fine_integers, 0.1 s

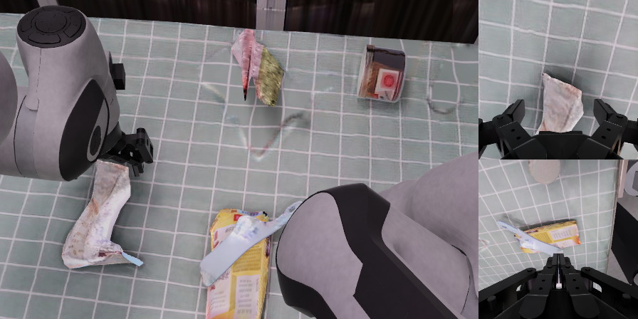R 320 -90 183, 6 42 -91, -99 15 0, 1. L 473 207 41, -2 1 -100, 19 -98 -1, 85. Camera 86 -44 890, 45 6 -89, 13 -99 0
31957,-9028,18306,-18138,21137,4010,139,47338,20702,4118,-31149,-2943,267,8461

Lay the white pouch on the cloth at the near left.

31950,-9013,18304,-18165,21128,4024,1,47795,20837,2537,-31233,-2772,40,8456
